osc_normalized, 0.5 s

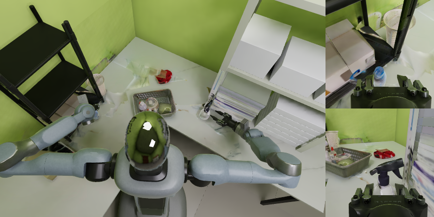R 459 -384 123, 66 67 -34, 71 -70 0, 49. L 418 413 187, 54 23 -81, 40 -92 0, 53. Camera -179 -41 1287, 49 0 -87, 5 -100 2

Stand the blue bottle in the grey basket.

[0.000, 0.000, 0.000, 0.000, 0.000, 0.000, 0.07, 0.001, 0.046, -0.035, -0.001, 0.018, 0.022, -0.05]
